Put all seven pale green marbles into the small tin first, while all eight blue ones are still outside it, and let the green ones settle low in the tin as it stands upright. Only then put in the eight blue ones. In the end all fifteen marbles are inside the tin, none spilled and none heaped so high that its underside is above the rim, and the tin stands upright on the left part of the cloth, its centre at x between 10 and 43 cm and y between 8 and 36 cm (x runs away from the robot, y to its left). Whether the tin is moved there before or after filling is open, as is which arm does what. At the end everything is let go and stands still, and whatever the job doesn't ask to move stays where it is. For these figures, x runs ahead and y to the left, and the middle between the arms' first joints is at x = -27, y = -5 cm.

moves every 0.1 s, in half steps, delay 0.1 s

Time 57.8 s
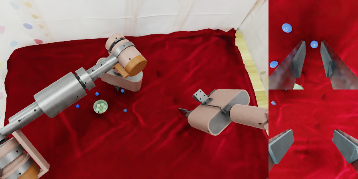C568 R551644299468587538576499565067e614629219 L494667319500600500594500467024e438594259

L500514498
L500508500500500500484
L500504500500500500484
L502498500500500500494
L502494500
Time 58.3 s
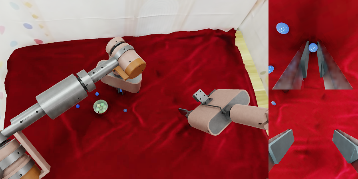C568 R551644299468587538576499565067e614629219 L494670319500600500594500467012e438594258

L500482500
L500470500
L481458479494500504506
L462448460490500505500
L471468474494500504500
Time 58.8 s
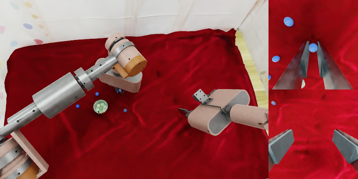C568 R551644299468587538576499565067e614629219 L492663315498600497594501466012e437594259

L490490493
hold
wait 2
L477494473492500504500e484506497
L430480426477500509500e455520487
L417476415475500511500e447524485
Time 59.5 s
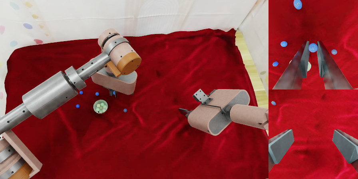C568 R551644299468587538576499565067e614629219 L486659309495600491594501466012e433595258

L452488455488500505500e468514490
L489498489
hold
hold
hold
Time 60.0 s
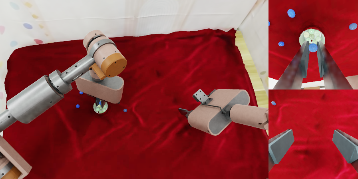C568 R551644299468587538576499565067e614629219 L477657301491598483594503466012e426597257

L500508500
L500516500
L498512500
L498512500
L498514500
L498512500
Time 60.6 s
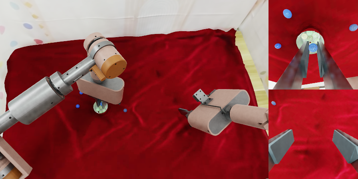C568 R551644299468587538576499565067e614629219 L478659301492598482594501466012e427598256

L500508500500500500509
L500506500
L500504500500500500514
L500500500500500500506
L501482516500500500504
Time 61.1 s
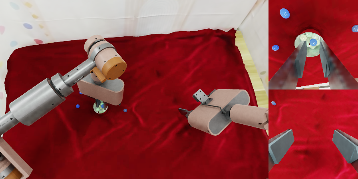C568 R551644299468587538576499565067e614629219 L478661301492598482594501467021e427598256

L504466532
L503474526
L503490510
hold
hold
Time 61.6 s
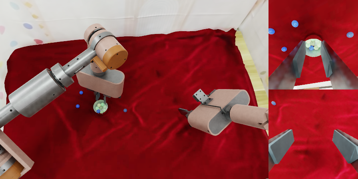C568 R551644299468587538576499565067e614629219 L478657305492598483594502467024e428595259

hold
hold
L507504514504500498500e504498502
L523518547514500495500e510492505
L539530584525498489500e518488507
L544530605531500488500e520486509
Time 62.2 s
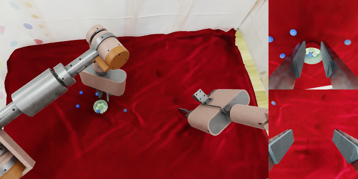C568 R551644299468587538576499565067e614629219 L481660311495599489594501467024e429594259

L536524600529500488500e518486509
L522514567520500493500e512490507
L508504529508500498500e506496502
L504500506
hold
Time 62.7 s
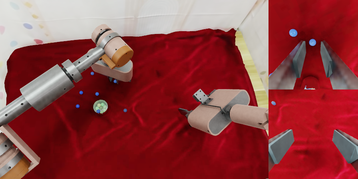C568 R551644299468587538576499565067e614629219 L488664328503600506594500467024e433592261

hold
hold
L500508502
L498516502
L498522500
L500526500
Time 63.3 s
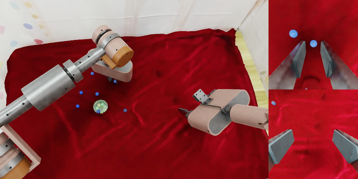C568 R551644299468587538576499565067e614629219 L487666328502600506594500467024e433592260

L502522500
L500516500
L500508500500500500484
L500504500500500500484
L500498500500500500494
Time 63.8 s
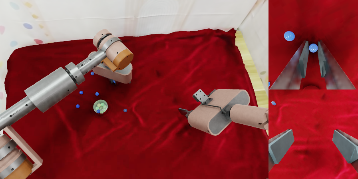C568 R551644299468587538576499565067e614629219 L487670329502600506594500467014e434592260

L500494498
L500482498
L502470500
L489460475494500502506
L479452449490500505500
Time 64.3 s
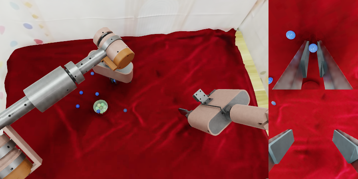C568 R551644299468587538576499565067e614629219 L487666328502600506594500467012e434592260

L484470465492502504500
L497490490
hold
hold
hold
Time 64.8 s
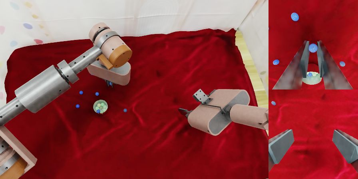C568 R551644299468587538576499565067e614629219 L485660322500600501594501466012e430593260

L491498473496498502500e490512491
L469490416486498505500e469534476
L449480375477500509500e454550463
L452480393481502509500e462542468
L477490453492502504500e481520483
L495498490
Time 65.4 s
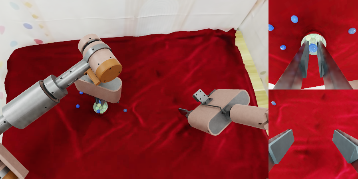C568 R551644299468587538576499565067e614629219 L476657302494599489594502466012e424600255

hold
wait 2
L500510500
L500518500
L500512498
L500510500
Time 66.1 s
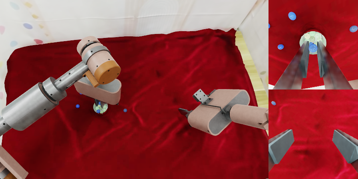C568 R551644299468587538576499565067e614629219 L476658301495599488594501467012e424601254

L502514500
L500514500
L500510498500500500509
L500506500
L500502500500500500514
